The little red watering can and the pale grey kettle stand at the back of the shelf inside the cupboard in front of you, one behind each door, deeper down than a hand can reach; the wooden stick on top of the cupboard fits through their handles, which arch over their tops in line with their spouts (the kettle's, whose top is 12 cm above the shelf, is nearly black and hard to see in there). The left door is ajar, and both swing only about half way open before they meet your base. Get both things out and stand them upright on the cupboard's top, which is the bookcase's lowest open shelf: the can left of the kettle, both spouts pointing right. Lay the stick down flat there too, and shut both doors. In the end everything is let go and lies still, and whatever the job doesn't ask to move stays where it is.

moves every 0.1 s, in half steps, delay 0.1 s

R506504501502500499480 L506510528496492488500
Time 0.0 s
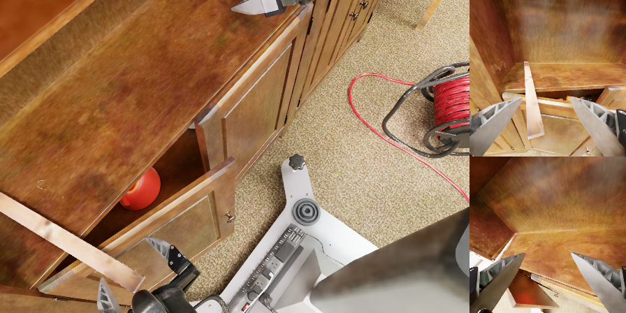C567 R502632377411544509527538589087e634553367 L457661273436535568572494570086e498577167

R510510503503500498480 L510520556495486476500
R508510501503500498488 L507502552501488482500
R508508501502500499477 L509500551499494486500
R510508503502500499479 L518514559493496480500
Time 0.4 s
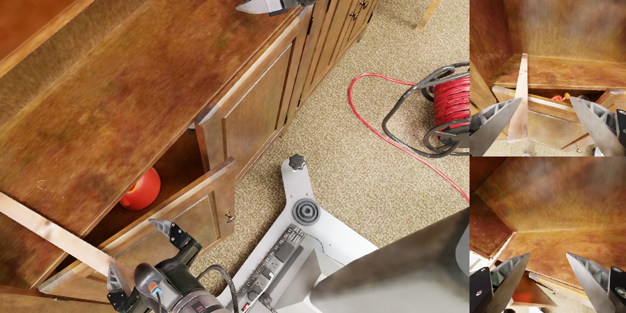C567 R504634377411545510528536589063e634552367 L458664281437546562565489575086e505588167

R510508503503498498488 L518508567493496480500
R510510503504498499478 L518506567492502483500
R511510504504500499478 L523508570489506483500
R512512503503500498487 L520508563489506486500
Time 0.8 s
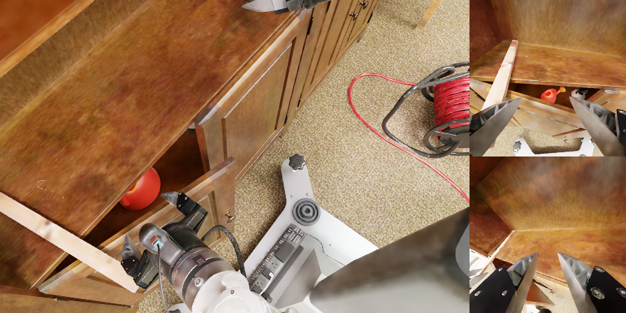C567 R505636378411545510528534590033e634551367 L463668293444559558563486576086e509603173

R515512503503500498480 L522510561486512488500
R518516504505500496482 L527514562481516489500
R516516501505498496491 L521508554484514492500
R532526503506498495493 L520506545485516494500
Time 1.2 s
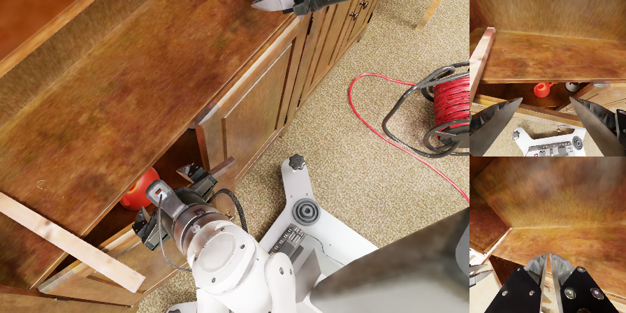C567 R508638379412547511528531591007e633549367 L468670306454570555569488572086e507616185

R552538505511498494494 L520508543484518495500
R556544507511498491500 L520506543485516497500
R556540505511498491500 L519508538486518498500
R562536505511498491500 L520508535484520499500
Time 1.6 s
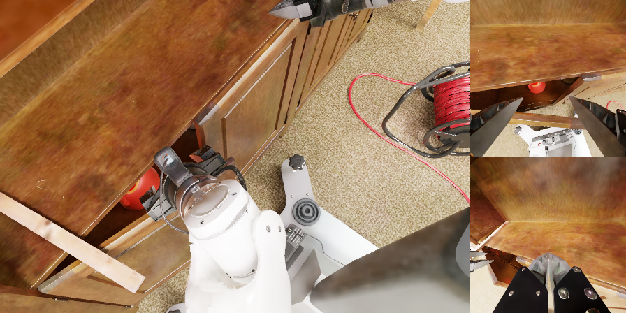C567 R517645380414549514528523593000e632545367 L473672314463577552577494564086e504621197

R566538505508496491500 L518508534484518499500e455494550
R567534502508496491500 L513528527490514500500e452484536
R569534505508498491500 L505552516491510502500
R568532503508498491500 L507566510490508500500
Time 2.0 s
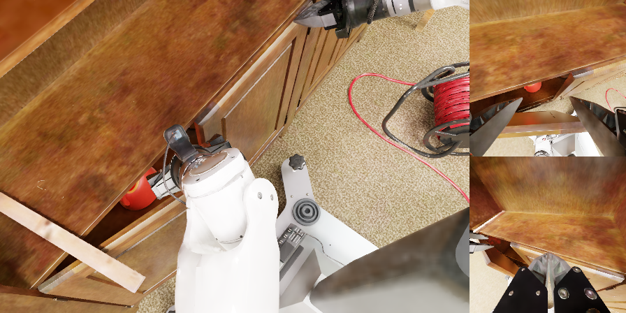C567 R530652381416552515526515595000e629540366 L476675320469582549584499555086e497621205

R571528504507498490500 L513558497496508501500e480484500
R572524505507498490500 L517552479498510501500e477474477
R571522504506498491500 L520550470497510500500
R572522502506498491500 L531530461499514498500
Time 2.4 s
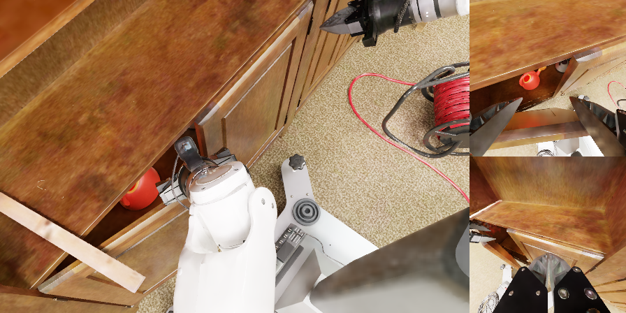C567 R544657381419557517525508596000e627537366 L478686320472582549587500550086e494618203

R574520501506498491500 L542518443497518500500
R572518502506498491500 L547508439497520500500
R572516502504500489500e510492490 L547502446500522500500
R575514503504500489500e516492488 L541498446500522500500
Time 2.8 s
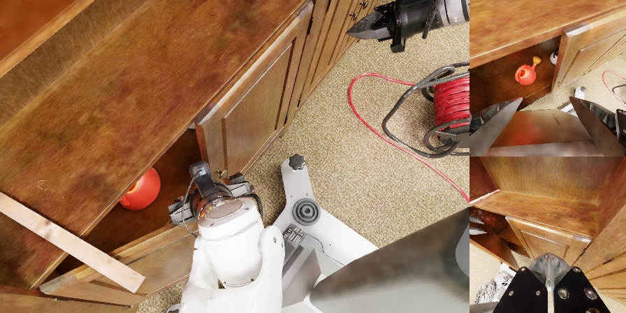C567 R558660381422561517524503597000e626535365 L486689309478583552592500538086e493611194

R574512501503500490500 L542500443499522498500
R544508502 L538502438499524498500
R514502502 L537502434500524500500
Re521502491 L533502437500522500500
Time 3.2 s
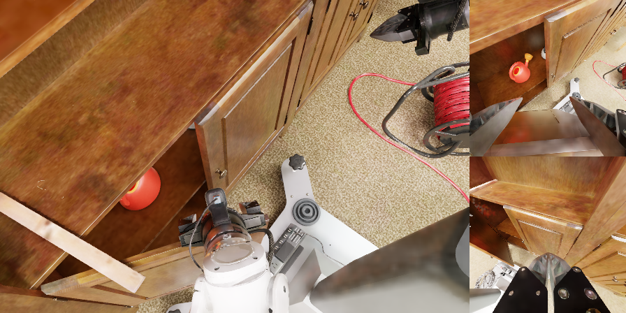C567 R569662382426564518524500597000e628533364 L493689298487583555597500523086e491599183

Re524504489 L531502436499522498500
R502502496 L526502435499520498500
L524502439497516500500
L517504459497510500500
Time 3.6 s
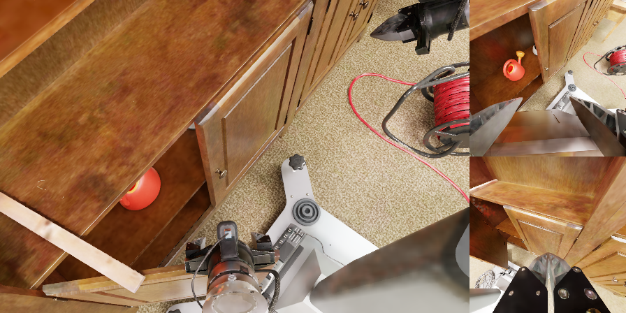C567 R569662382426564518524500597000e630533362 L498689285495583556600500508086e491587176

L514500469
L510498470500504500500
L510502467
Re512504496 L509500476
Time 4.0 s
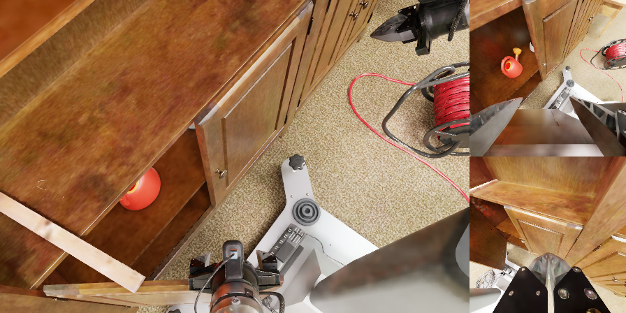C567 R569662382426564518524500597000e630533362 L500689278497583556600500504086e491580173

Re514504495 L509500478500502500500
L508502481
L507502482
L507502482499502498500
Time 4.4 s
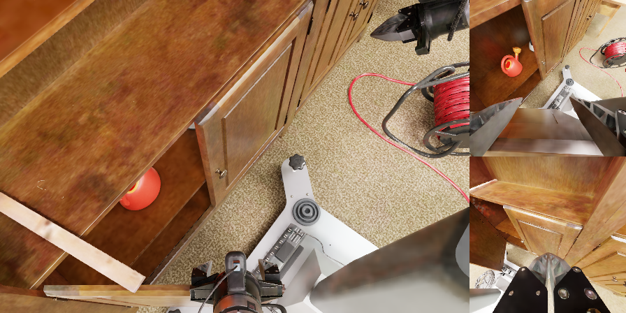C567 R569662382426564519524500597000e632534362 L501689275497583556600501503086e491576172

L505500484
L505500486
L504502492
L505502496
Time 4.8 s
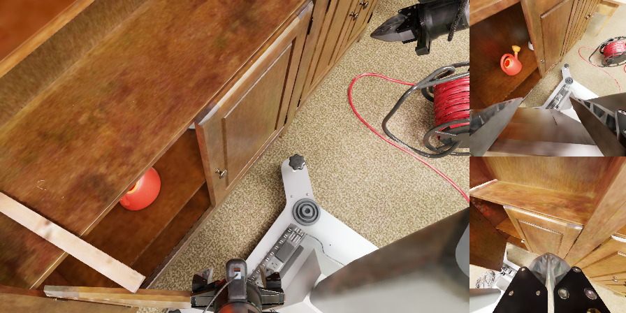C567 R569662382426564518524500597000e632534362 L501689272498583556600500503086e492574172

hold
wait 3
L493494528508502501500
L487488558516502501500
L479486569517500502500
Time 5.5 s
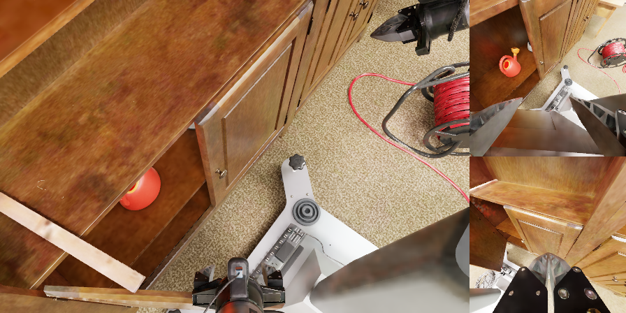C567 R569662382426564518524500597000e632534362 L502688275499581558600500502086e491576172

L475488569516498505500
L476492571518498504500
L477494568517498502500
L475500567516498501500
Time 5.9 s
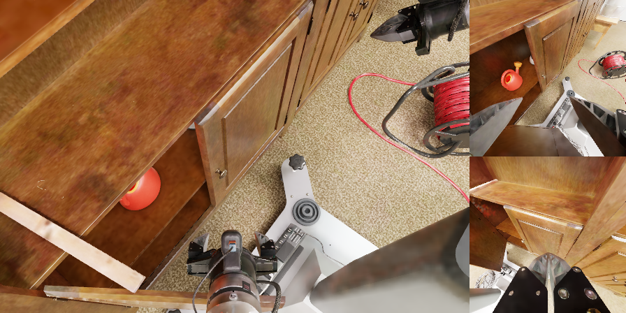C567 R569662382426564518524500597000e632534362 L498687289498574568600501502086e491585175

L476502571516498501500
L475504567514498502500
L475508567514496502500
L475514569514496502500
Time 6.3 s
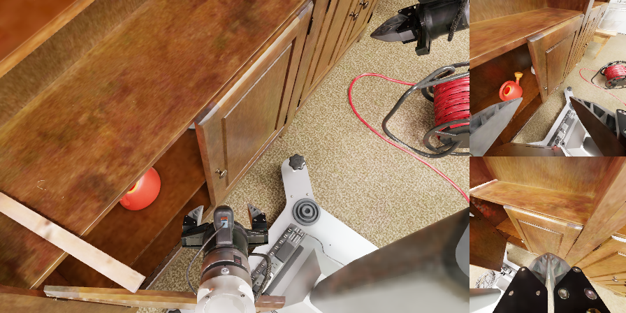C567 R569662382426564518524500597000e632534362 L495687303497566575600500504086e491595180

L477514565513496500500
L476516564513496500500
L475518567511496501500
L475520562510496503500
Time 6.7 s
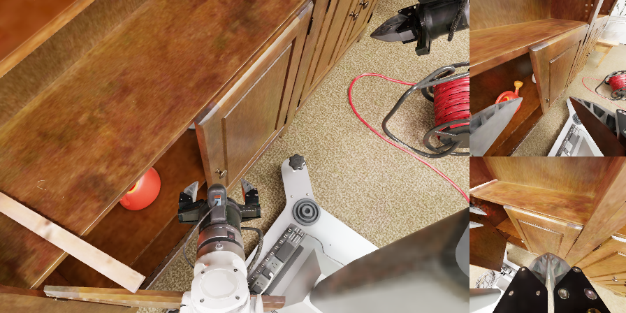C567 R569662382426564518524500597000e632534362 L492690316495559581600500506086e493605187

L477520563508496501500
L479524564508496501500
L479522561508496501500e518544549
L483524561506496501500e517542552
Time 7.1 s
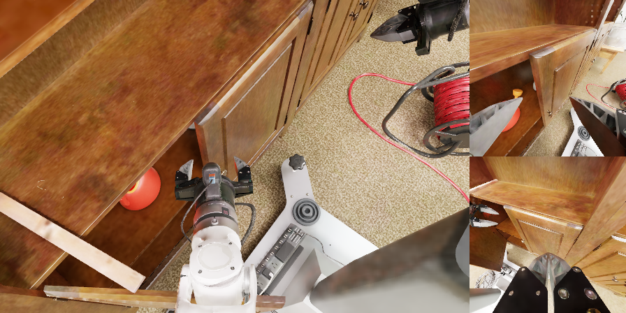C567 R569662382426564518524500597000e632534362 L489694330493553585600500508086e494615197

L484522565504496502500
L487516565504496502500
L491516564
L495518566
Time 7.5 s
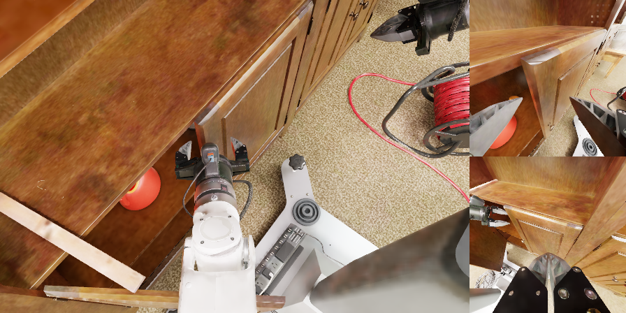C567 R569662382426564518524500597000e632534362 L487698343491550586599500511086e497622208

L496516564
L519510518496504501500
L542504473494510499500
L557498459494512499500
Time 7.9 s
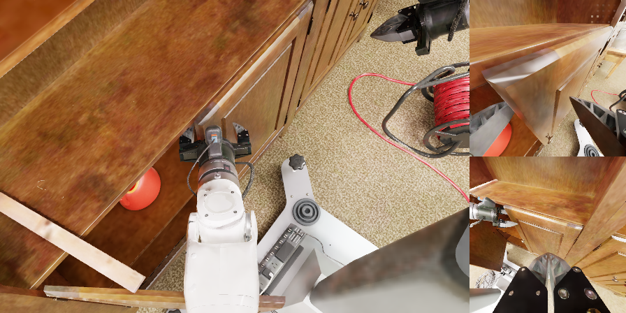C567 R569662382426564518524500597000e632534362 L490700350492551586600500509086e498625216

L565494460494512499500
L570490464496512498500
L568488468497512500500
L568488468497512500500
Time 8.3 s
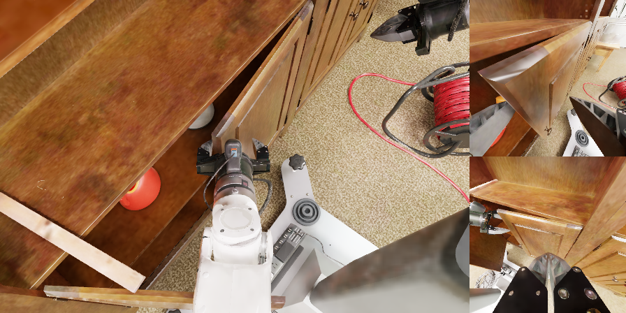C567 R569662382426564518524500597000e632534362 L501700342498554584600501502087e498622208

L569490465494512499500
L566490467494512499500
L565486470496514498500
L567488469494516499500
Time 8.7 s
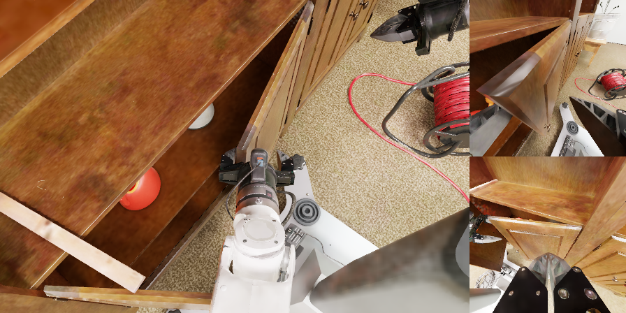C567 R569662382426564518524500597000e632534362 L514698335505557582600500493087e498620203

L565488470496514501500
L569486475496514501500
L571488474494516499500
L567488476494516499500
